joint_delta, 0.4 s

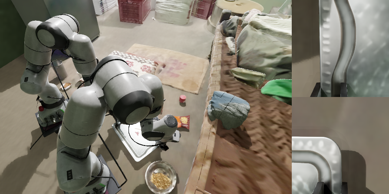R joints -18 26 10 -148 23 171 -30, 400 -323 41, -2 14 -99, -4 -99 -14, 23. L joints -26 29 -21 -153 -29 187 -14, 284 -14 40, 0 -15 -99, -2 -99 15, 23. Camera 73 -608 1008, 41 52 -75, 79 -62 0

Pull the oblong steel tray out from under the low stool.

R490497510498504503493479 L515508498507500501515479
